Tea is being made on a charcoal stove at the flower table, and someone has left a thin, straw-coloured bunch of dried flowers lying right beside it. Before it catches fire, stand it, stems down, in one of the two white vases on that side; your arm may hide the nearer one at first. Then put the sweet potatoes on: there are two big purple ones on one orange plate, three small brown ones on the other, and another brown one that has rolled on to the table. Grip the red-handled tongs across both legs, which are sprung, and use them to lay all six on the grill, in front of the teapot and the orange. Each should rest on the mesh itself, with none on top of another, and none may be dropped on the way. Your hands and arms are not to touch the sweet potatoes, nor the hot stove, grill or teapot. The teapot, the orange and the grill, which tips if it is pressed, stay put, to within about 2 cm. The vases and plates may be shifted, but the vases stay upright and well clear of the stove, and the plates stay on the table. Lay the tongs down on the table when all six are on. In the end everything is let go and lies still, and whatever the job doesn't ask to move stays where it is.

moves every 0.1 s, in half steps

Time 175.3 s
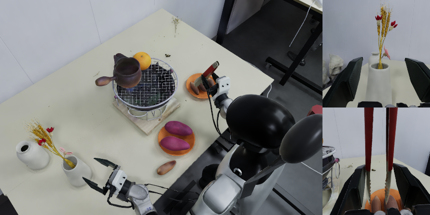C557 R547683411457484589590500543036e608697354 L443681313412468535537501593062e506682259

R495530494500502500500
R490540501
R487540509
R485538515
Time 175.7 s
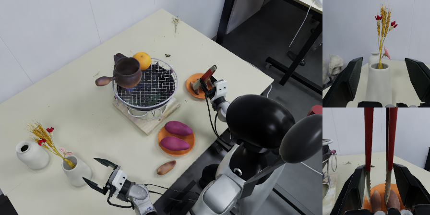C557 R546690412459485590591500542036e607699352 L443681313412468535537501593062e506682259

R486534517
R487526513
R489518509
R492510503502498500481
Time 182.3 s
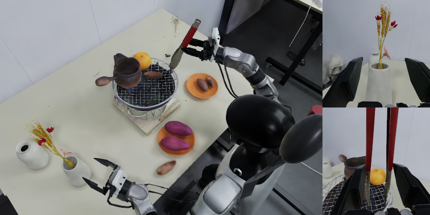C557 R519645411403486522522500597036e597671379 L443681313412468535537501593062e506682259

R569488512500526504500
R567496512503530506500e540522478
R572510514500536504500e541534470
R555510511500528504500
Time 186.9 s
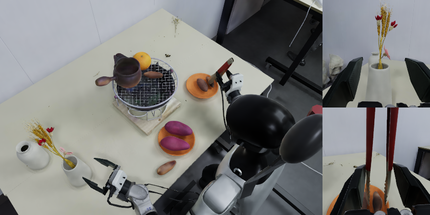C557 R564691422464485592593500536036e612698346 L443681313412468535537501593062e506682259

R496526520
R495522516
R497518512
R497508506500500500480
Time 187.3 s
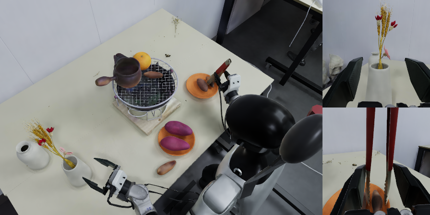C557 R564694424465485592593499536033e610699347 L443681313412468535537501593062e506682259

R498502504500500502480
R498498502500500502485
R498498502500500502485
R498498502500500500486
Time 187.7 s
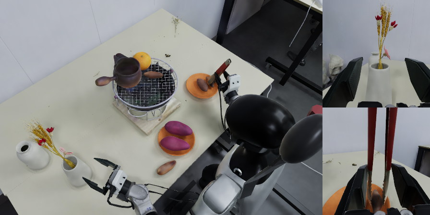C557 R564695424465485592593500536031e610699347 L443681313412468535537501593062e506682259

R498484502
R500470502
R498434500500494502490
R498408498500488502490
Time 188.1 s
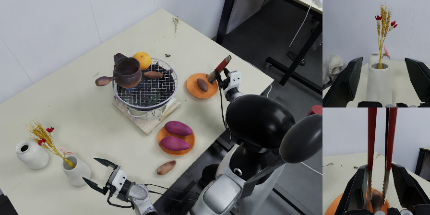C557 R563690425463485592593499537031e611698348 L443681313412468535537501593062e506682259

R487388493498478502490
R481378488498470502490
R466384481496462502490
R453390474496456502490
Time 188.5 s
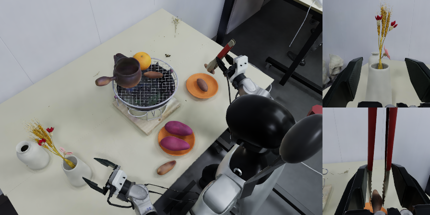C557 R559670423448485584585498552031e616690357 L443681313412468535537501593062e506682259

R445406469496454502490
R443418467496456502490
R441426467496456502490
R441432469496456502490
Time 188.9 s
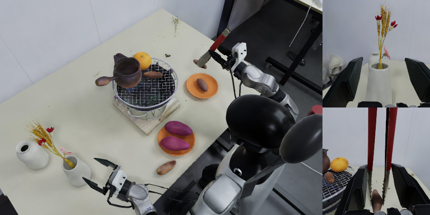C557 R546652416424484563564498577031e615679367 L443681313412468535537501593062e506682259

R441432471496456500490
R439434471494456501490
R463464485492472499490e476468528
R488490499492488501490
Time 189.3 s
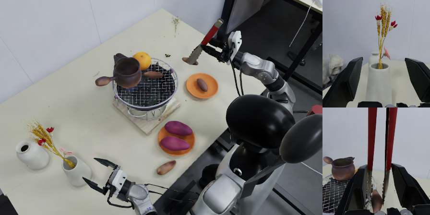C557 R536642410411485544545498589031e611671374 L443681313412468535537501593062e506682259

R503504508494500501490
R505496506
R507494505
R505492506
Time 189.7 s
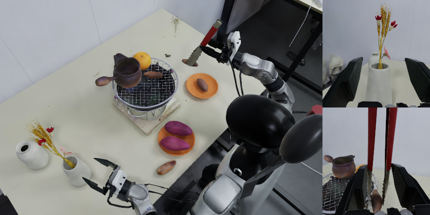C557 R536643411411486544544499590031e610672374 L443681313412468535537501593062e506682259

R505492506
R504492504
R502494502
R502496500
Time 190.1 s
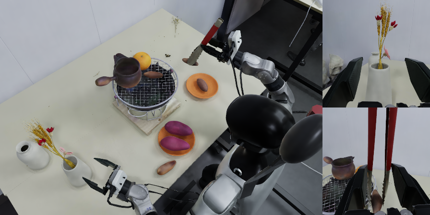C557 R536643411412485544545500589031e610672374 L443681313412468535537501593062e506682259

hold
hold
hold
hold
R481500492500490500490
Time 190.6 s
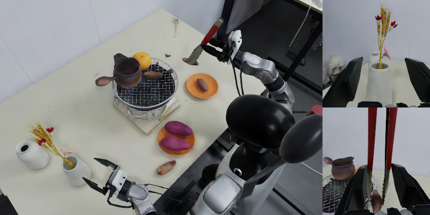C557 R537642411412485545545500589031e610672374 L443681313412468535537501593062e506682259

R465498485500480500490
R440502477500468498490
R427506474500464496490
R446514485500474496490
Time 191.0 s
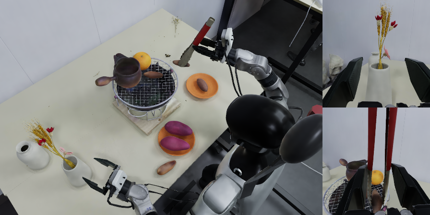C557 R528640407406483529529500596031e605670377 L443681313412468535537501593062e506682259

R446516483498474496490
R436514478498468496490
R448504481500474498490
R446512483500472496490
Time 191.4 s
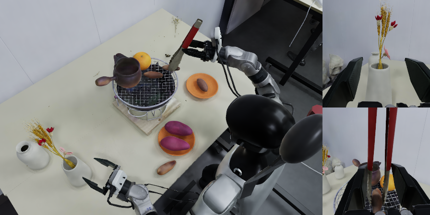C557 R517640403402484510510500599031e596669380 L443681313412468535537501593062e506682259

R436514478500466496490
R446506479500474500490
R446510481502474496490
R437508474502466496490
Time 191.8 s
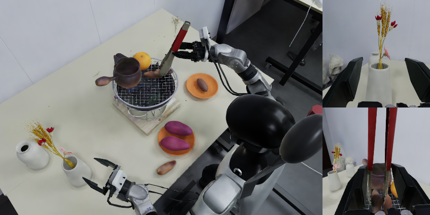C557 R507640399402484492492501600031e588667381 L443681313412468535537501593062e506682259

R448502477502472498490
R448524483500474496490
R439530473502470498490
R449544474502474500490
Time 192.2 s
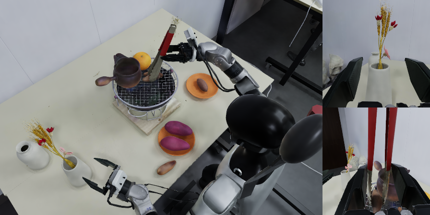C557 R498643395405484475474502597031e577665381 L443681312412468535537501593062e506682259

R475564490504488498490
R493554495506496497490
R493534487504496500490
R493514487504496502490
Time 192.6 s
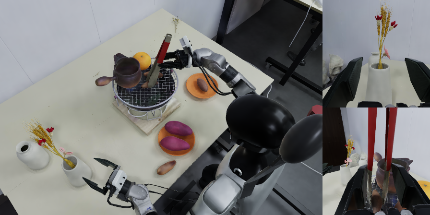C557 R496652396405485474473502596031e576669380 L443681313412468535537501593062e506682259

R492510483504494502490
R495502484504496500514
R495502486502496500507
R495500486
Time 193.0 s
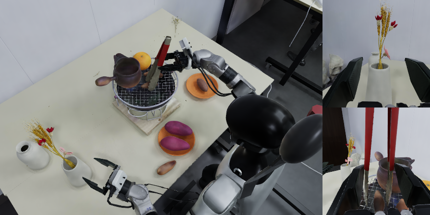C557 R496653395405485473472501596040e576670380 L443681313412468535537501593062e506682259

R495500488
R495500488
R495500488
R495500490
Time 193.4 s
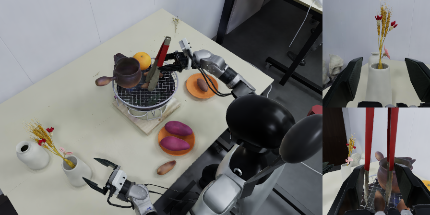C557 R496653395405485472472501596040e576670380 L443681313412468535537501593062e506682259

R501478494
R506458497
R512446501
R516442503
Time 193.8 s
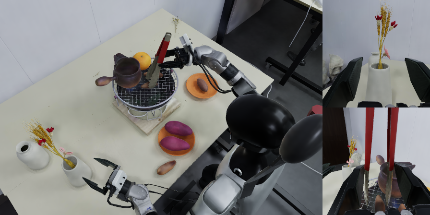C557 R497647394405486471471500596039e576667381 L443681313412468535537501593062e506682259

R537460511498508502504
R556480519498518500500
R572490522498526502500
R576488517498526504500
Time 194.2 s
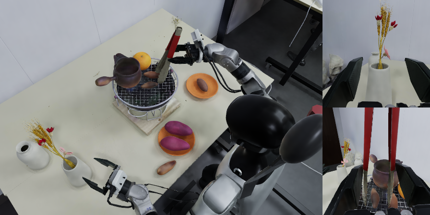C557 R507646399402488484483500599044e586667381 L443681313412468535537501593062e506682259

R574484515498524504500
R576476517501526506500
R578478521501528506500
R576482521501526506500
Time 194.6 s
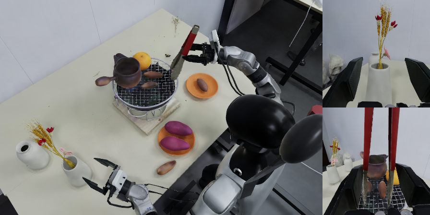C557 R520646403401488500500501600044e599669379 L443681313412468535537501593062e506682259

R576486521501530506500
R578496523503536506500
R558492515503526506500e540520476
R551496511505528508500e530530473
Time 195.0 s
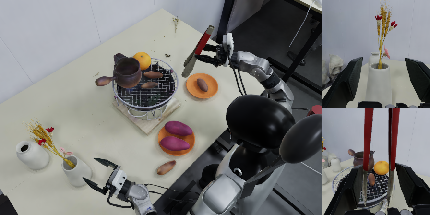C557 R531647406403486518518501598044e610672374 L443681313412468535537501593062e506682259

R552512515505536506500
R554544519504546500500
R550542516506546501500
R545544514506546503500
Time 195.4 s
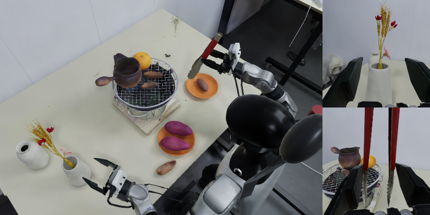C557 R539656408410486541541502591044e615680367 L443681313412468535537501593062e506682259

R541548512508546501500
R541550512508546499500
R539558510506546497500
R539562510504544498500
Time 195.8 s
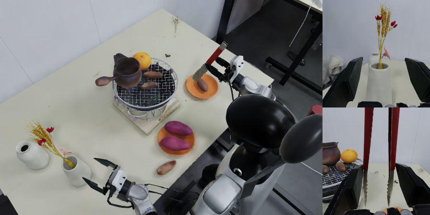C557 R547665410425484564564502577044e616689358 L443681312412468535537501593062e506682259

R537562509504544498500
R535560507504542498500
R530552503504536496500
R526544502504530496500
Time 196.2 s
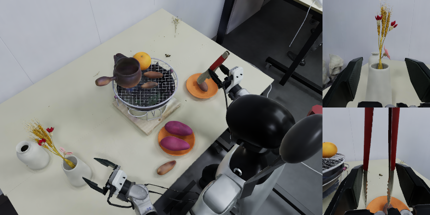C557 R552674412440483579580502561044e615694351 L443681313412468535537501593062e506682259

R516528499502516496500
R514526499502514496500
R514528501500514496500
R516530501500514496500
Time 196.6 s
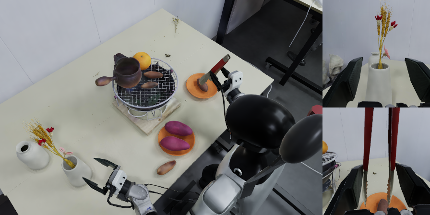C557 R554677412449482584585501552044e614697348 L443681313412468535537501593062e506682259

R514526499500512496500
R512524499500512496500
R512524499500512496500
R512524499500510496500
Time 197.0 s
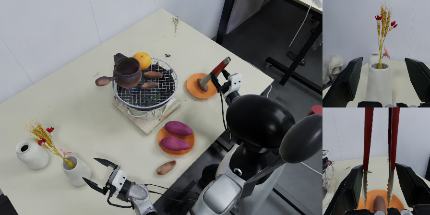C557 R556681412455482588589501546044e613698345 L443681313412468535537501593062e506682259

R510520497500508496500
R506516497500506496500
R504512496
R504510496
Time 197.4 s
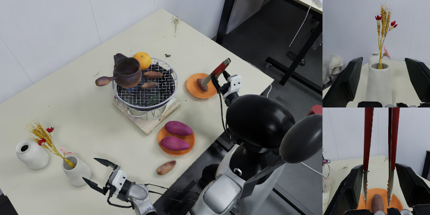C557 R557682413458482589590501543044e612699344 L443681313412468535537501593062e506682259

R502508496
R502508496
R502506496
R502504498
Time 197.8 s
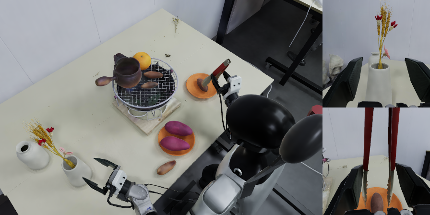C557 R557683412458483589591500543044e612699344 L443681312412468535537501593062e506682259

hold
hold
hold
R497508506
R495518512500498500500
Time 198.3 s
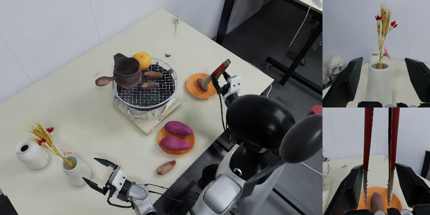C557 R557683412458483589591500542044e612699344 L443681313412468535537501593062e506682259

R492528523
R488534525500496500500
R488532525
R490530521
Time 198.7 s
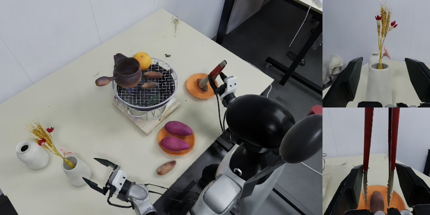C557 R556689416457483589590500544044e610700345 L443681313412468535537501593062e506682259

R492526519
R492526519
R493522517
R493518513
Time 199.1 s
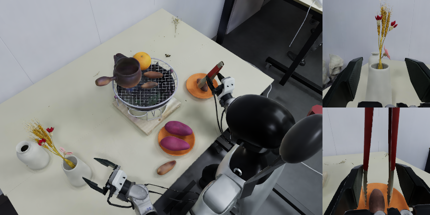C557 R555693419457484589590500544044e607701346 L443681313412468535537501593062e506682259

R495508507502498500479
R496502502502498500479
R498498502502500500486
R498498502500500500486
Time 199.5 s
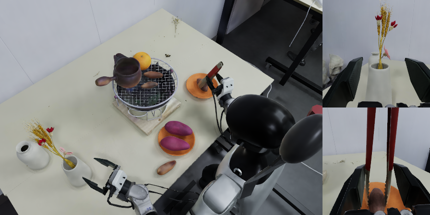C557 R554695420456483588590500544037e607701346 L443681312412468535537501593062e506682259

R498498502500500500486
R496482500
R498468500
R498432498500494502490
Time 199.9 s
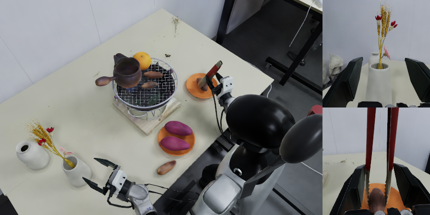C557 R553693419456484588589498545037e607701347 L443681312412468535537501593062e506682259

R498404498500490504490
R491380493500482504490
R485372487498476502490
R474372476498468502490
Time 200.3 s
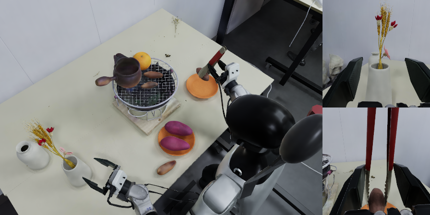C557 R552674419447483583585498553037e611695355 L443681312412468535537501593062e506682259

R463378467496462502490
R454392460496458502490
R450402456496456500490
R448410457496454500490
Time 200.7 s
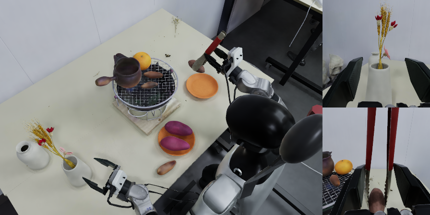C557 R543653412428482567569498572037e610685367 L443681312412468535537501593062e506682259

R448412459494454501490
R472448478492472501490
R491480495492488501490
R501504506494498499490
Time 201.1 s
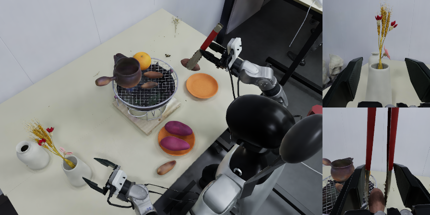C557 R536643406416483551552499585037e607676374 L443681312412468535537501593062e506682259

R505496508
R505496508e494502503
R505494508e492504503
R505492506
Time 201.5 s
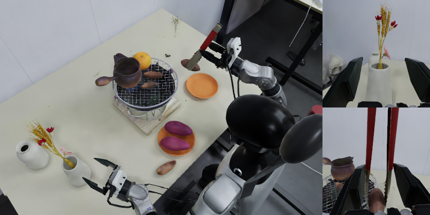C557 R536643406416484551552499585037e606677374 L443681312412468535537501593062e506682259

R504494504
R502496502
hold
hold
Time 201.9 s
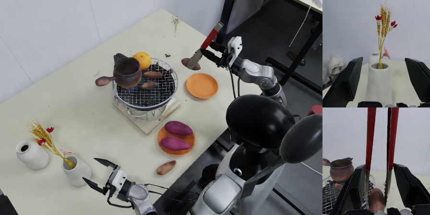C557 R536642407416484552553500585037e606677374 L443681312412468535537501593062e506682259

hold
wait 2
R478500484500494502490
R457498468500488502490
R437502451500484500490
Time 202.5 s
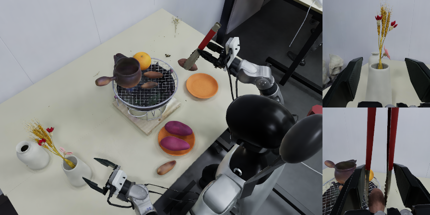C557 R532641403415481548549500587037e603677376 L443681312412468535537501593062e506682259

R431506448500482498490
R431508448498480496490
R431508448498480496490
R429510448498480496490
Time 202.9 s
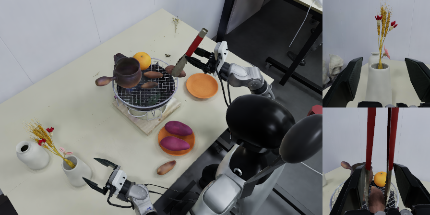C557 R522640395410481539540499592037e596675378 L443681312412468535537501593062e506682259

R429510450498482496490
R431514452500484496490
R434518454500484498490
R442520461500486498490
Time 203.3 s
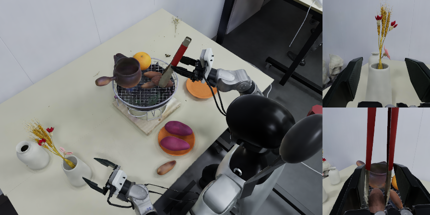C557 R508642385405483527527501596037e585676379 L443681312412468535537501593062e506682259

R464536477502492498490
R483552490
R493548495
R497528490
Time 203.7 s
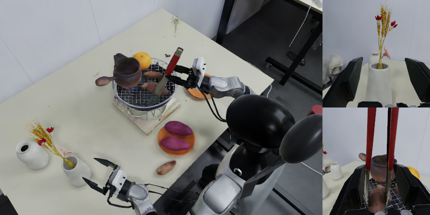C557 R505650384405485526526501597037e585681377 L443681312412468535537501593062e506682259

R499510492504498504490
R499508492
R497502492502498504514
R497498492502498504507
